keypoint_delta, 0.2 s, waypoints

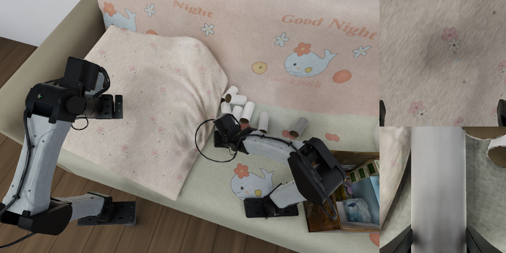R 148 863 394, -11 88 46, 99 9 6, 40. L -258 576 362, -3 87 49, 100 1 3, 98. Camera 892, 1 89 46, 100 -1 0

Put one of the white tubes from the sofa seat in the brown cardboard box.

R522454473507502498498501496
